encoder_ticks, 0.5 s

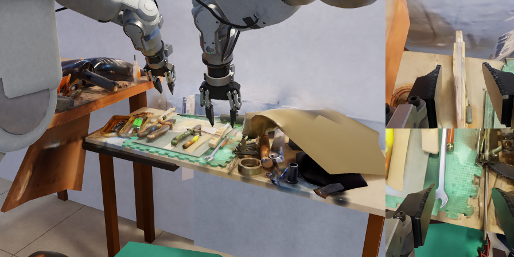R joints -4 40 -54 101 120 -36 56, 484 -171 96, 27 3 -96, 17 -98 1, 50. L joints -10 -71 73 -59 -127 13 -47, 703 125 79, 50 8 -86, 16 -99 0, 33. Camera -412 -573 474, 82 44 -37, 48 -88 0
2002,2509,1430,3197,3416,1642,2690,50,1937,1235,2882,1378,604,2195,1517,33

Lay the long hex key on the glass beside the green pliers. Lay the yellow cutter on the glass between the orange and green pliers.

2061,2467,1356,3200,3418,1649,2627,50,1938,1235,2882,1378,604,2195,1516,32
